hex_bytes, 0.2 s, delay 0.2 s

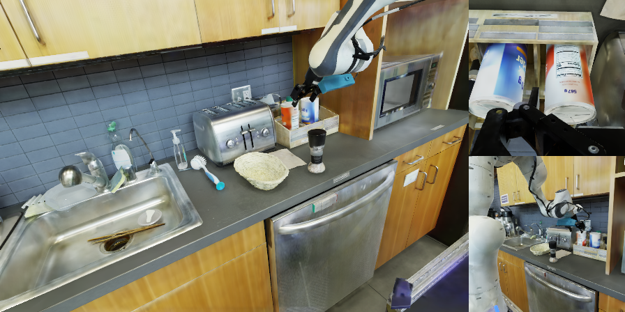R 246 235 923, -25 83 51, -89 0 -45, 87. Camera 435, -6 42 90, 99 14 0

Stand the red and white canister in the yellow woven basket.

7BB7FA8A4800800800004
